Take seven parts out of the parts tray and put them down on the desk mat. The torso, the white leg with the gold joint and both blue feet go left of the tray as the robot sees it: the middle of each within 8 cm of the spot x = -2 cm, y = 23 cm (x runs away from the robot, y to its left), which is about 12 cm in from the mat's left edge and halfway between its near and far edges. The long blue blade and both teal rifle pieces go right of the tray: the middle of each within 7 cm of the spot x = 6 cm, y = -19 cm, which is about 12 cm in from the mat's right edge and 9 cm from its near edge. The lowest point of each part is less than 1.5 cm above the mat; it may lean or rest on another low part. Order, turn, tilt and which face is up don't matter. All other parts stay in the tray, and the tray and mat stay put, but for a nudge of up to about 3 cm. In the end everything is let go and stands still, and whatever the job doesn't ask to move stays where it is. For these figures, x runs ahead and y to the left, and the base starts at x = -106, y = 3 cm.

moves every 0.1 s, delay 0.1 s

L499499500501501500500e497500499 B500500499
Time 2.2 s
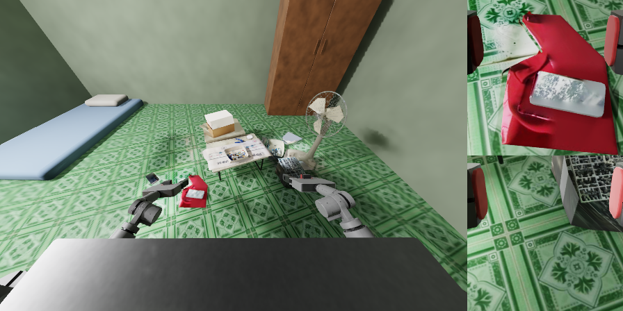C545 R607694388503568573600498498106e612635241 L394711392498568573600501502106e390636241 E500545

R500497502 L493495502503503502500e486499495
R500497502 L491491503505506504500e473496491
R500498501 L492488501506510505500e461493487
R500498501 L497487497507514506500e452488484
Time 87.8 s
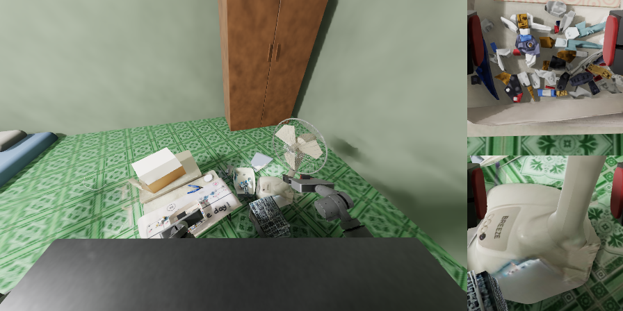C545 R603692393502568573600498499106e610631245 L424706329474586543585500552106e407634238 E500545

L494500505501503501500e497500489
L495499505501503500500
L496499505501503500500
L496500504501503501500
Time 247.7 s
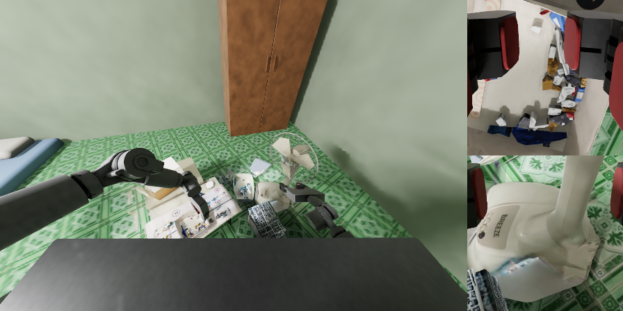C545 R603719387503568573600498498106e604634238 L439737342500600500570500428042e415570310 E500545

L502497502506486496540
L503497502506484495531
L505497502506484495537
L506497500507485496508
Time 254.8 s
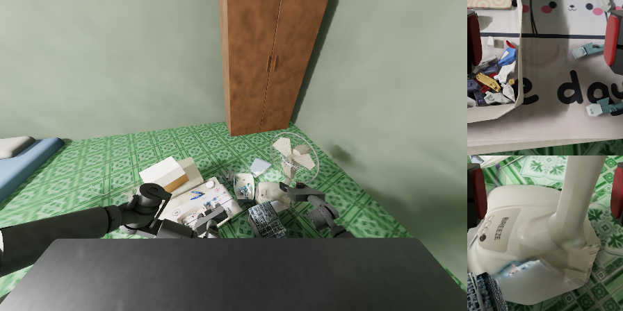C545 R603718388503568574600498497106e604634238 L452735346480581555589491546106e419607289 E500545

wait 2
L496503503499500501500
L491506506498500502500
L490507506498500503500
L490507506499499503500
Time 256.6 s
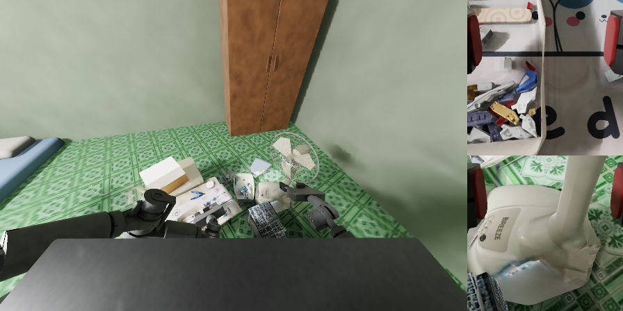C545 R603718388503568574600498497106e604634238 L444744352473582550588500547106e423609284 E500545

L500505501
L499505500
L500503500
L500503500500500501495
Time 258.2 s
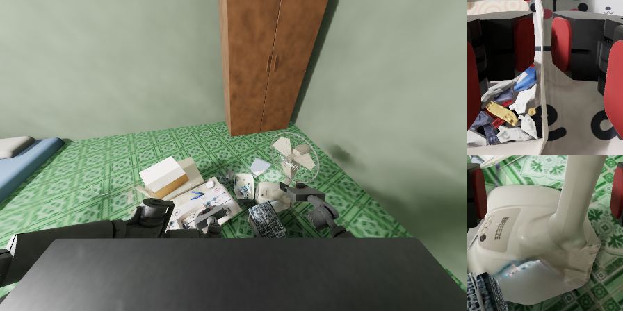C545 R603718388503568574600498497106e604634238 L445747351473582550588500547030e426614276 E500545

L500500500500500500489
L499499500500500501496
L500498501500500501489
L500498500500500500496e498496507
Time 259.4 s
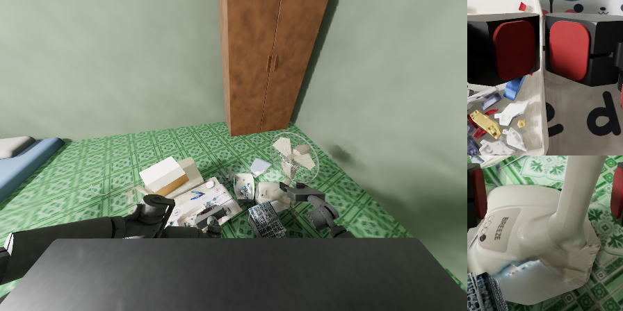C545 R603718388503568574600498497106e604634238 L444746351473582550589500546002e424612279 E500545

hold
hold
hold
L499500499
L497501498
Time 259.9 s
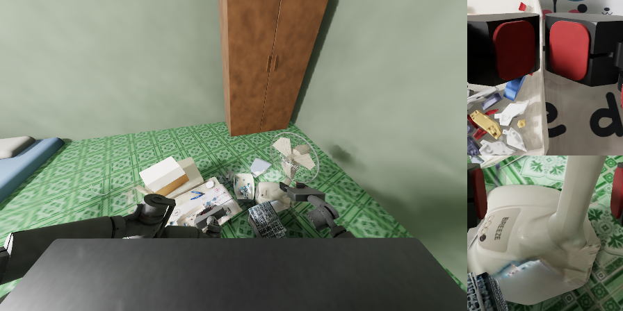C545 R603718388503568574600498497106e604634238 L444746351473582550588500547002e424612280 E500545

L496501497
L494500496
L494500496e495495509
L494501497e497494510
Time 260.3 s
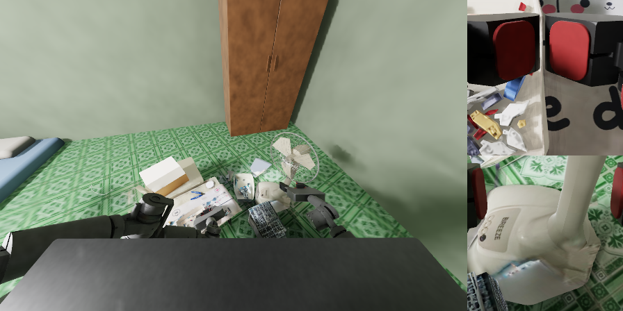C545 R603718388503568574600498497106e604634238 L444746349474582550589500546002e422612281 E500545

L495501498
L497502498
L498502499
hold
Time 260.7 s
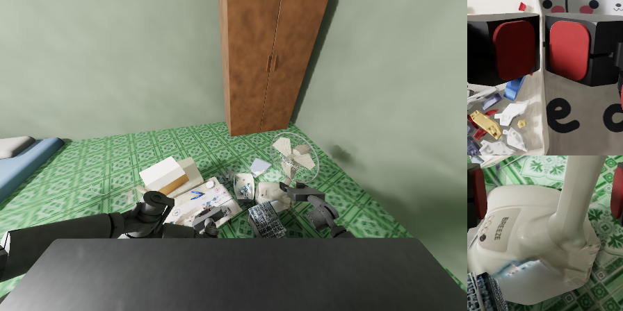C545 R603718388503568574600498497106e604634238 L442746349473582550588500547002e421611283 E500545

L500500500500500500540
L501498500500500500540
L500493500500500500540
L500488500500500500540
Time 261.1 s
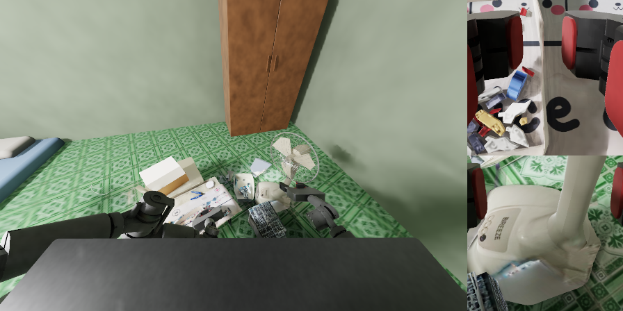C545 R603718388503568574600498497106e604634238 L442746348474582550589500546056e421611284 E500545

L498490501500500500540
L499491501500500500524
L499488500500499500509
L500486501
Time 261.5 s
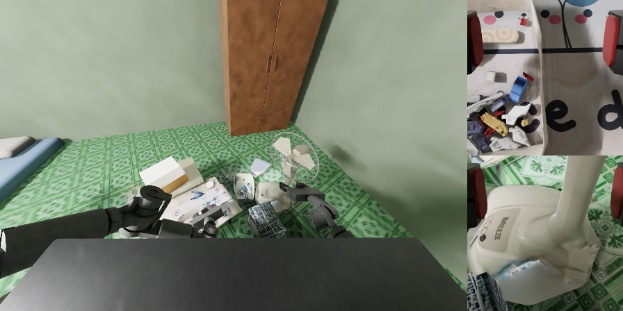C545 R603718388503568574600498497106e604634238 L442741349474582551589500546106e419608287 E500545

L500490501
L496493496
L493493492
L492493491
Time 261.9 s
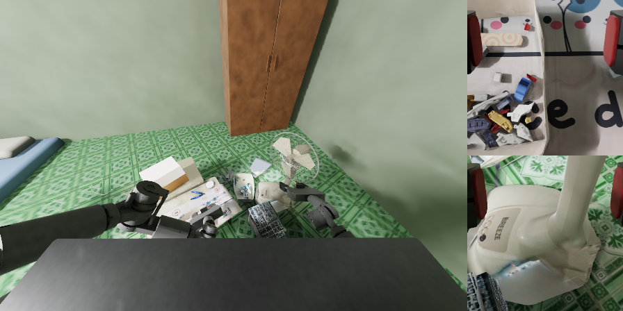C545 R603718388503568574600498497106e604634238 L441737347474582550589500546106e416606290 E500545

L491493491
L493495492
L494494493
L493493492
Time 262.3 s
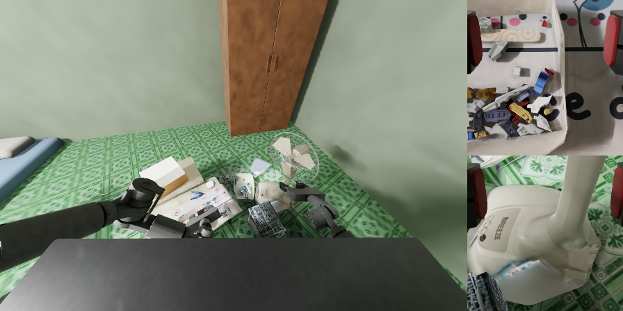C545 R603718388503568574600498497106e604634238 L438734343473583550589501546106e412605292 E500545

L491493491
L491493491
L494495493e496495505
L497498497
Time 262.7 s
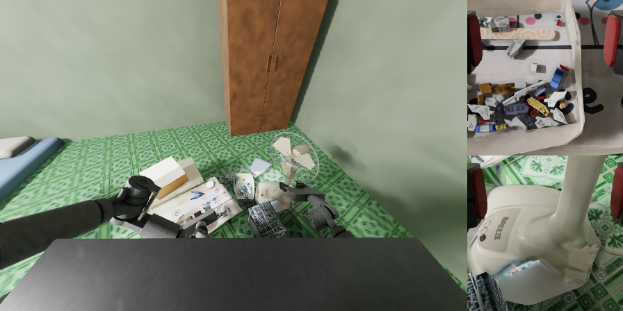C545 R603718388503568574600498497106e604634238 L435731340473582550589500546106e409604294 E500545

hold
hold
hold
L504502504
L507504508500498500500
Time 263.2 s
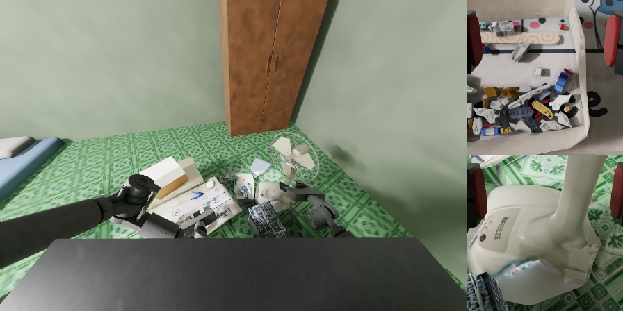C545 R603718388503568574600498497106e604634238 L433731340473582550588501547106e409604295 E500545

L507505509
L504503505
L504503504500499500500
L505504506
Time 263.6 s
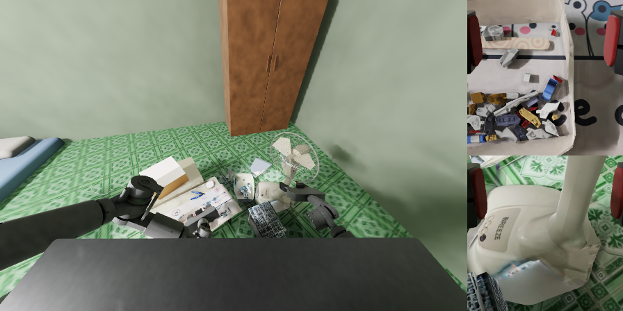C545 R603718388503568574600498497106e604634238 L436732344471582550587501549106e412604294 E500545

L506504506500498500500
L505503505
L505503505
L504503504500499500500
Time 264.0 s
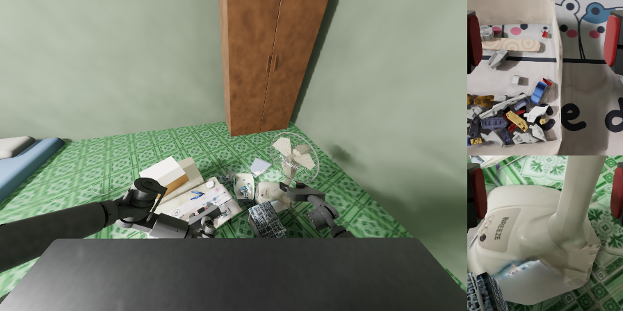C545 R603718388503568574600498497106e604634238 L438733346470581550586500551106e416605292 E500545

L504503504
L504503503
L503502503500499500500
L503502503
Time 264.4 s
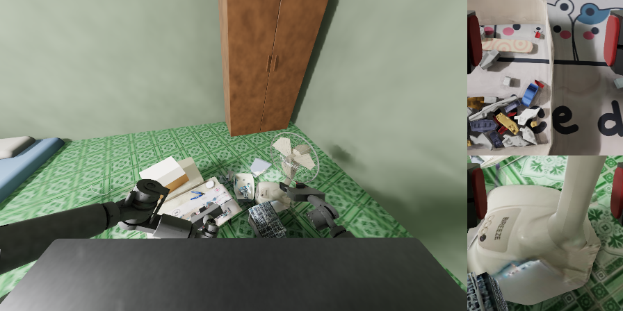C545 R603718388503568574600498497106e604634238 L439734348470581550586500552106e418605291 E500545

L503502502
L502503501
L501503501
L501503501
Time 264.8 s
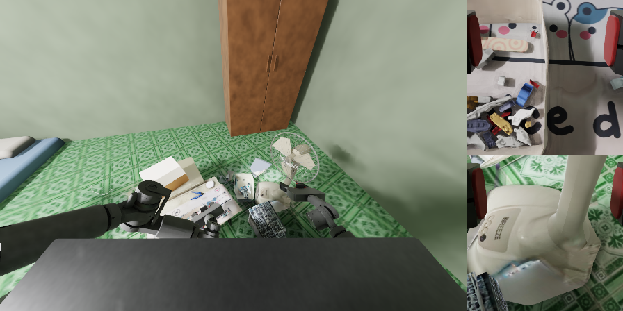C545 R603718388503568574600498497106e604634238 L440735349469581549585500552106e420606289 E500545

L501504501
L501504500
L501504500
L501504501
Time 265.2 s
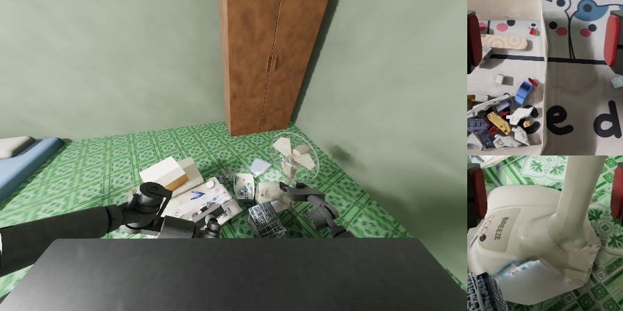C545 R603718388503568574600498497106e604634238 L441737349469582549585500552106e421606288 E500545

L500504500
L501504500
L501503501
hold
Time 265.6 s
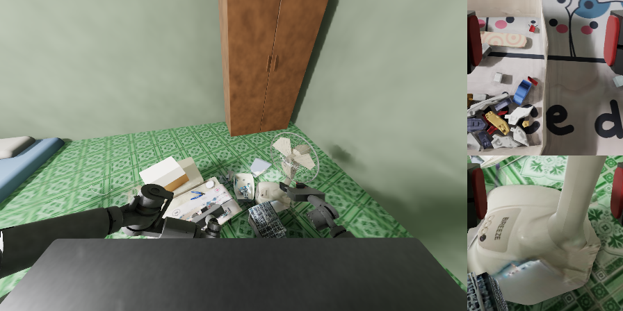C545 R603718388503568574600498497106e604634238 L441738349469582549585501553106e422607287 E500545

hold
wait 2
L501504500
L501507500
L501508500
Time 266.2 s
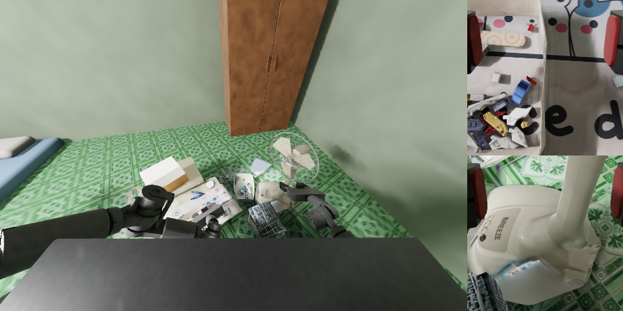C545 R603718388503568574600498497106e604634238 L441740349469582549585501553106e423608286 E500545

L501506500500501500500
L501506500
L500506500
L499505500
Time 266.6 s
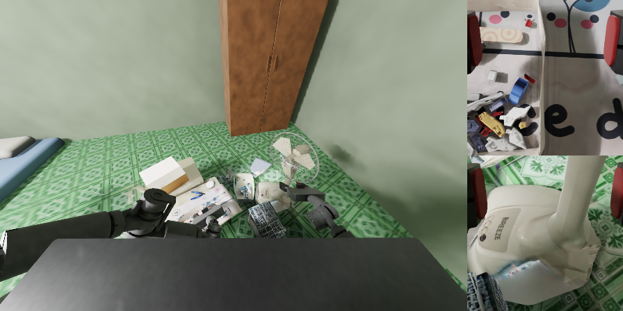C545 R603718388503568574600498497106e604634238 L441742349470582549586501552106e424609284 E500545

L500505500
L500505500
L500503500
L501502500
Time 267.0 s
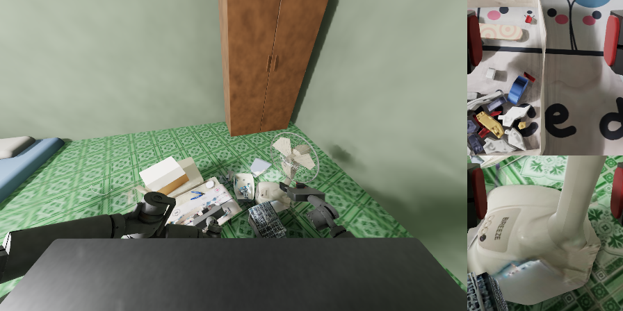C545 R603718388503568574600498497106e604634238 L441744349470582549586501552106e424611281 E500545

L500503500
L500504500
L500504500
L500503500
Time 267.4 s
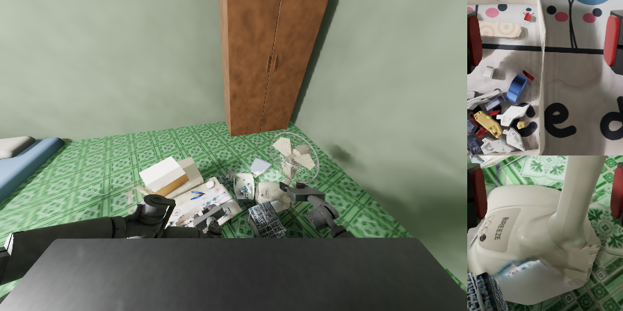C545 R603718388503568574600498497106e604634238 L441746349470582549586501552106e425613279 E500545

L500503500500500500495
L500503500500500500495
L500502500500500500493e500500501
L500501500500500500493e499500502
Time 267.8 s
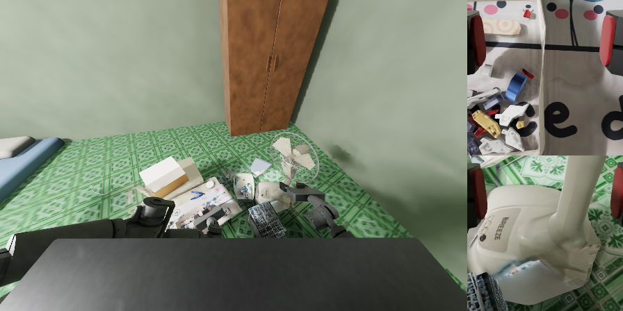C545 R603718388503568574600498497106e604634238 L441747349470582549586500552099e425614277 E500545

L500501501500500500493
L500502500500500500493
L500501500500500500493
L500501500500500500493
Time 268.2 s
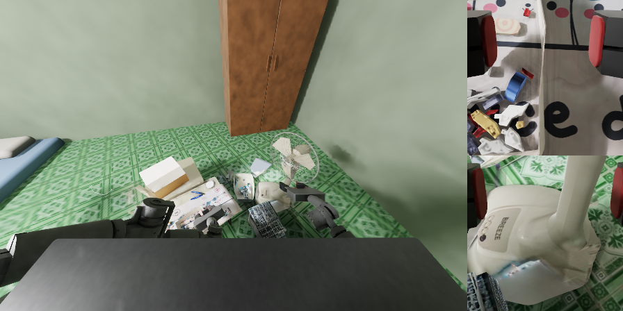C545 R603718388503568574600498497106e604634238 L441747349470582549586500552067e425614276 E500545

L500501500500500500493
L500500500500500500493
L500500500500500500493
L500500500500500500493
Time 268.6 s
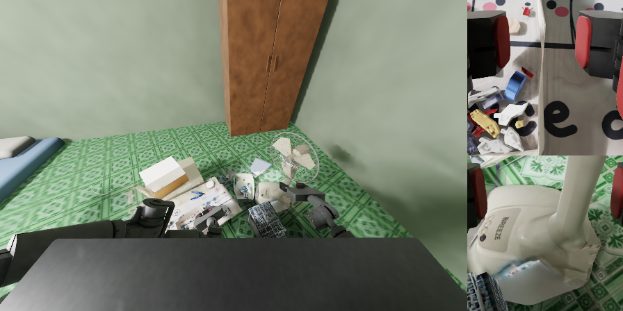C545 R603718388503568574600498497106e604634238 L441747349470582549586500552040e426614276 E500545

L500500500500500500496
L500500500500500500493
L500500500500500500496
L500500500500500500494
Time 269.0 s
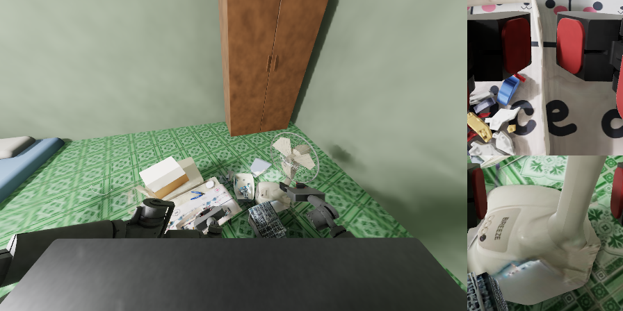C545 R603718388503568574600498497106e604634238 L442747349470582549586501551009e426614276 E500545

L500500500500500500496
L500499500
hold
L500500500500500500507
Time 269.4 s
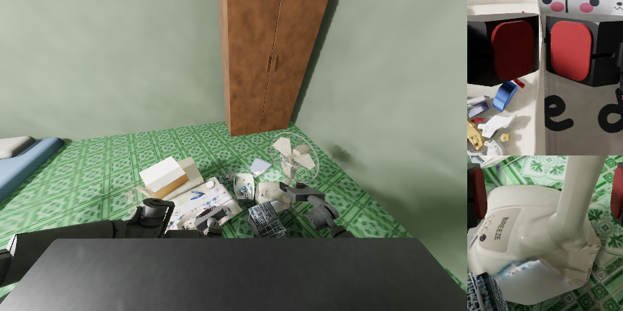C545 R603718388503568574600498497106e604634238 L443747348471582549586500551002e426614276 E500545

hold
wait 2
L500501501
L499501502
L499502501
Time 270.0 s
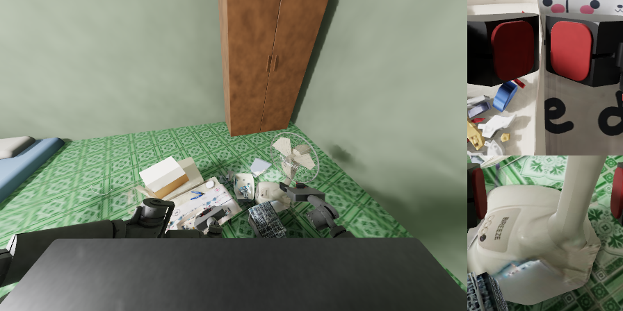C545 R603718388503568574600498497106e604634238 L442747349471582549586500551002e426614276 E500545

L499503501
L500502502
L500502501
L500502501
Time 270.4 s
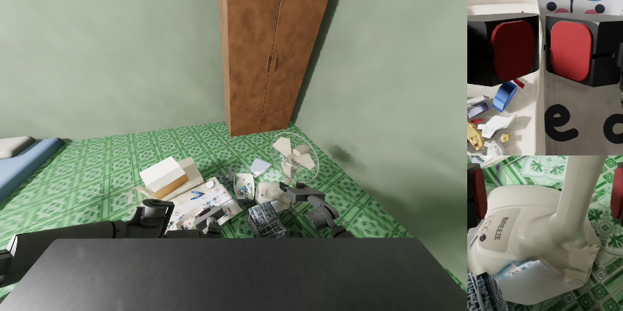C545 R603718388503568574600498497106e604634238 L441748350470582549586501551002e426615275 E500545

L500502500
hold
hold
hold
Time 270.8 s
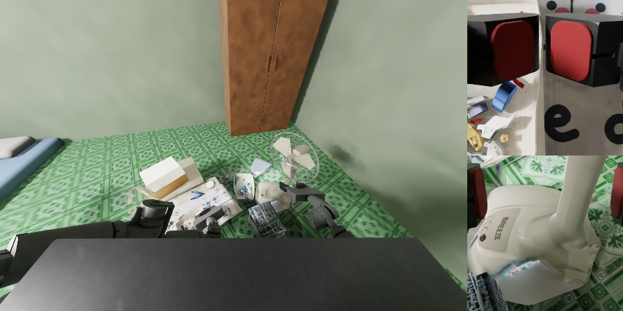C545 R603718388503568574600498497106e604634238 L441749350470582549586501551002e426615275 E500545

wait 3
L500502500
L500503500
L500502500
L500502500
hold
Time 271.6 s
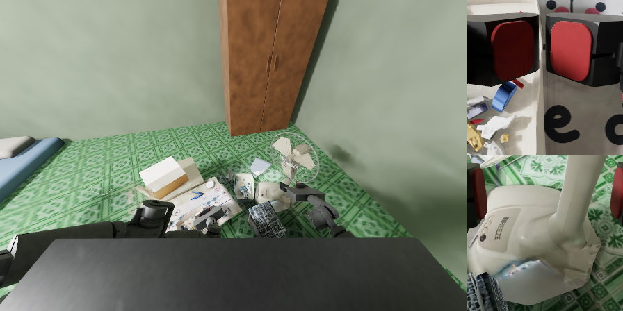C545 R603718388503568574600498497106e604634238 L441749350471582549586500551002e426615275 E500545

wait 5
L500501500
L500502500
L500502500
Re499497501 L500502501e499498499
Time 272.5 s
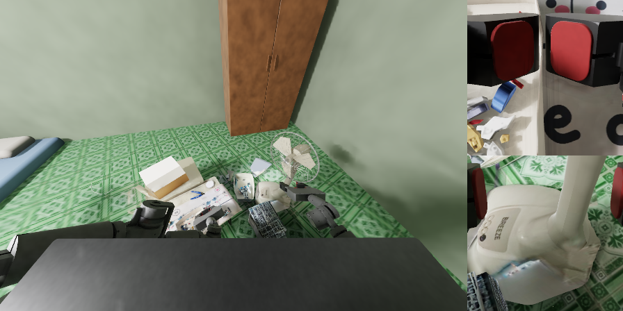C545 R603717388503568574600498497106e604634238 L441749350471582549586501551002e426615275 E500545

Re498494501 L500501500e500495498
Re498493501 Le500495497
Re499492501 Le500494497
Re499492501 Le500494498
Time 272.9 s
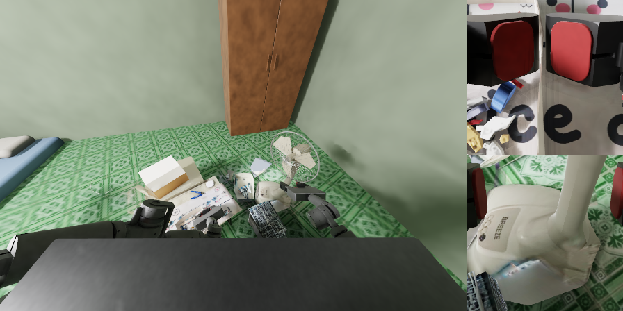C544 R605717391503568574600498498106e607634241 L443749351470582549586501552002e428615276 E500545

Re498492501 Le500494497
Re498493501 Le500494497
Re499492501 Le500494497
Re499492501 Le500494497
L500500500500501499490e492500506
L500499500e489499509
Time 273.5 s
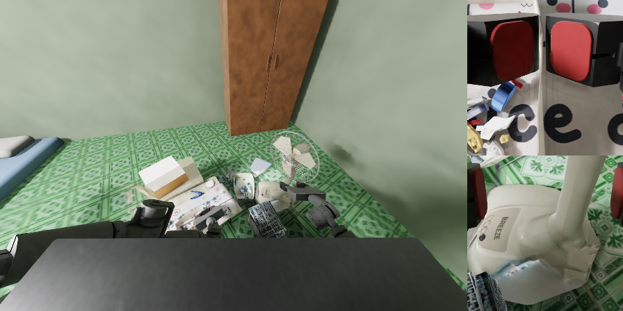C544 R605717391503568574600498498106e607634241 L443749351471582549586500551002e428615277 E500545

L500498500
L498498500501500499499
L499498500
L498497500e497494511
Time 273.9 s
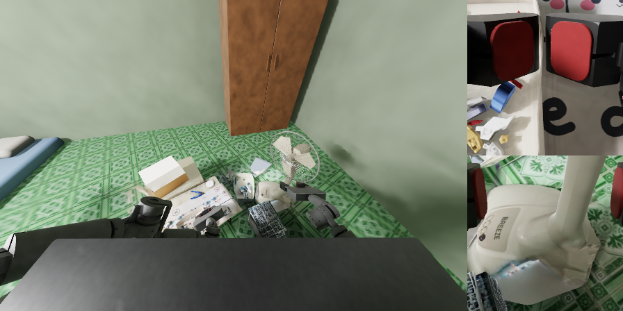C544 R605717391503568574600498498106e607634241 L444748351473582550586498551002e425615280 E500545

L499497500500500499499e498492513
L499497500
L499497500501500499499
L499497500
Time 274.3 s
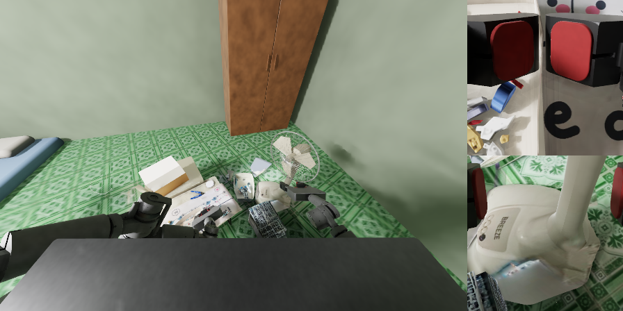C544 R605717391503568574600498498106e607634241 L443747350473583550586497551002e422613284 E500545

L499496499501500499499e495493511
L498495500501500498499e494491514
L497495500501500498499
L498495499502500498499
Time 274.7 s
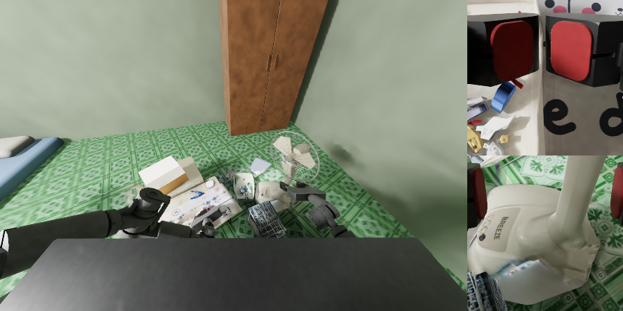C544 R605717391503568574600498498106e607634241 L443746350475583551585494552002e419611287 E500545

L498493499502500498499
L498492499502500497499
L498493499502500497499
L497493500502500498499e491492510
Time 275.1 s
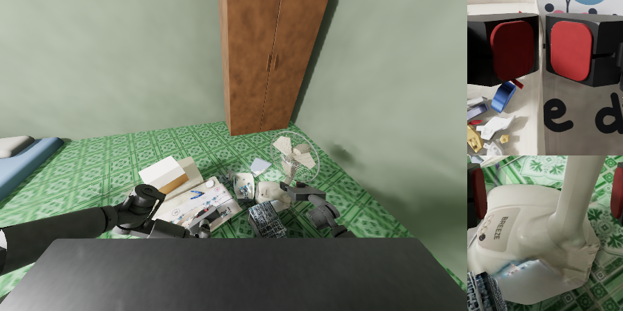C544 R605717391503568573600498498106e607634241 L443743349479582553585489552002e414610291 E500545

L497493500502501498499e493493509
L497494500
L498496499501500499499
L498497500
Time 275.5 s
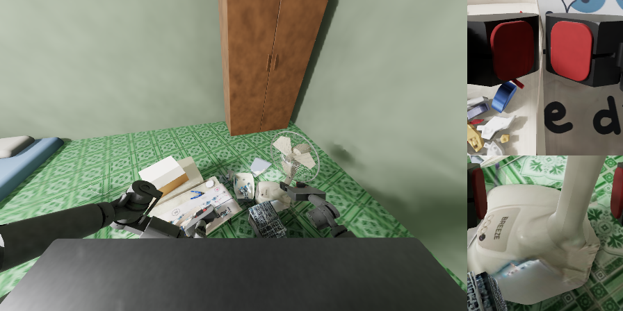C544 R605717391503568573600498498106e607634241 L442740349481581555585485551002e411608293 E500545

L499498501
hold
hold
hold
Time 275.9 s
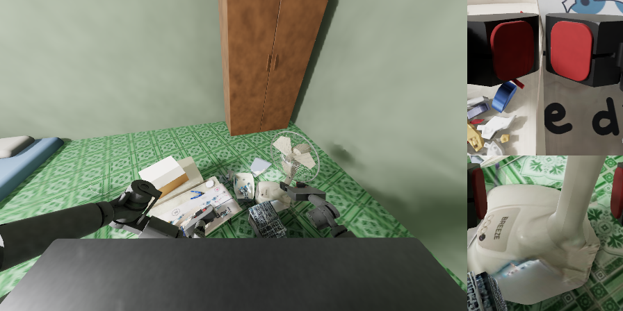C544 R605717391503568573600498498106e607634241 L441740349481581555584484551002e410607294 E500545

L501502500
L502503500499500501499
L502504501498500502499
L501505501498500503499
L501504500498501503499
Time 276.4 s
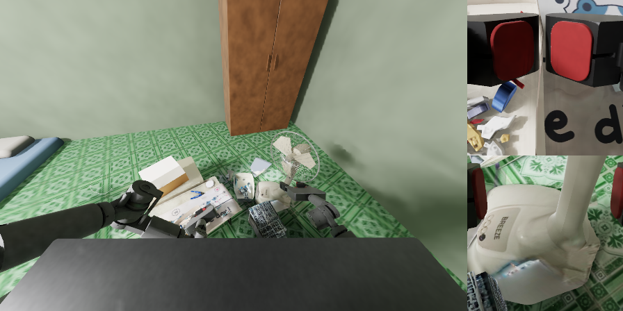C544 R605717391503568573600498498106e607634241 L440740351479581555585487552002e412608293 E500545

L502503500
L501503500499500502499
L501504500498500503499
L502504500498500502499
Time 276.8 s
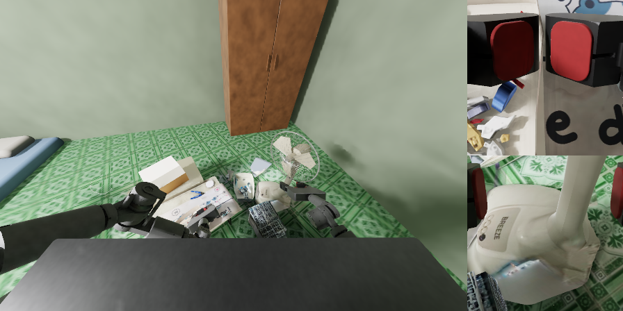C544 R605717391503568573600498498106e607634241 L441742351476581553585491551002e415608292 E500545

L501504500498500502499
L501503500
L502503500499500502499
L501504500498500503499
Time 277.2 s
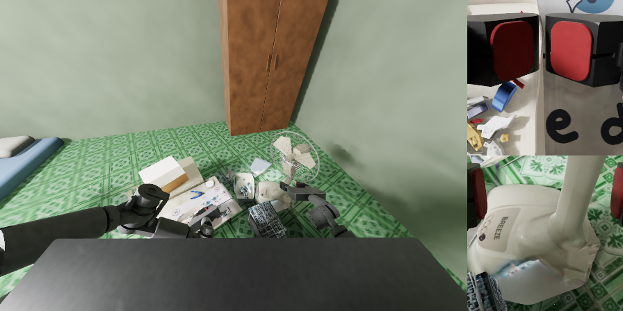C544 R605717391503568573600498498106e607634241 L441743351474582551585495552002e419609290 E500545

L502504499498501503499
L501503499
L501502500498500503499
L501502500497500504499
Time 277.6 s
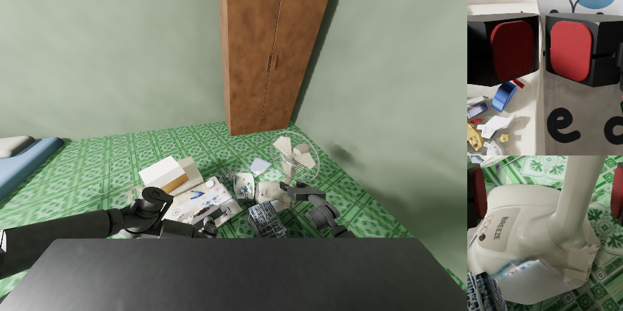C544 R605717391503568573600498498106e607634241 L441744351471582549585499552002e423610287 E500545

L503502499497500504499
L502501500498501504499
L500499500498500503499e506512493
L500500499498500503499
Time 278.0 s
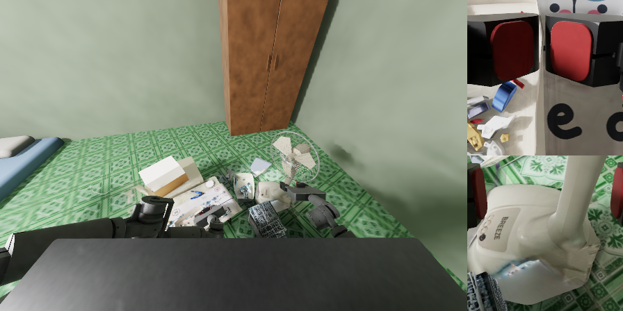C544 R605717391503568574600498498106e607635241 L442745351467582546586505552002e429614279 E500545

hold
hold
hold
hold
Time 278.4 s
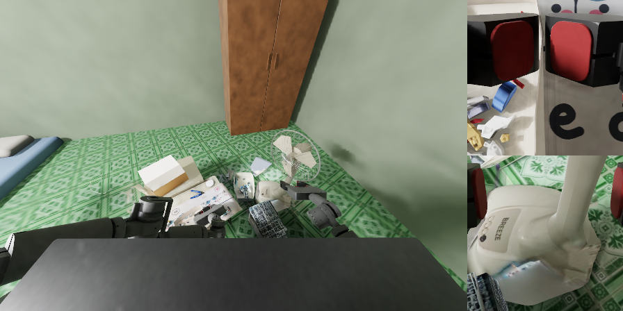C545 R603713388503568574600498498106e605633237 L440741348466582545586507551002e426612276 E500545

hold
L500500501500501499499
L500501502501502499499
L498501503501502499499
L498501503501502499499
L498501503e492494513
